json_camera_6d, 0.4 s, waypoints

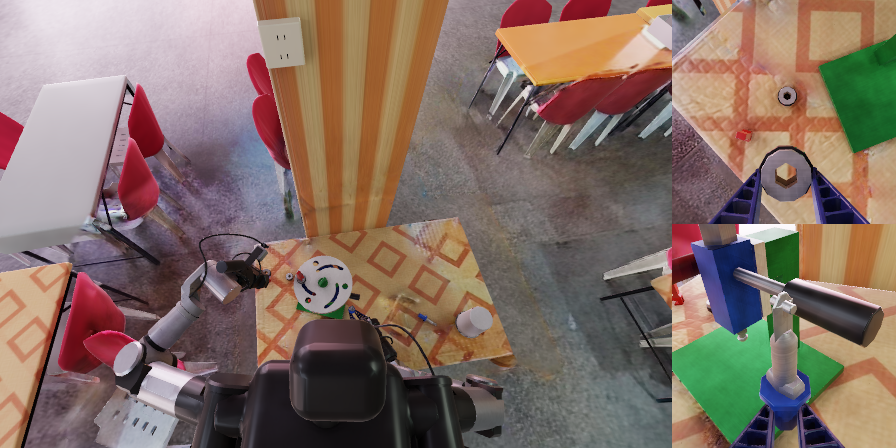R 63 343 1183, -51 -58 64, 85 -46 26, 15. L -261 185 1121, 28 5 96, 84 47 -27, 33. Camera 1314, -2 -48 -88
{"right": {"position": [0.063, 0.343, 1.183], "rotation": [-0.142, -0.672, -0.727, 0.848, -0.461, 0.261], "gripper": 0.015}, "left": {"position": [-0.261, 0.185, 1.121], "rotation": [0.461, -0.883, -0.090, 0.841, 0.467, -0.272], "gripper": 0.033}}

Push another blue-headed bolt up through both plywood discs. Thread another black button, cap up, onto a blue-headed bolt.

{"right": {"position": [0.014, 0.339, 1.171], "rotation": [-0.174, -0.643, -0.746, 0.761, -0.568, 0.312], "gripper": 0.000}, "left": {"position": [-0.224, 0.189, 1.068], "rotation": [0.610, -0.777, -0.153, 0.704, 0.621, -0.346], "gripper": 0.000}}
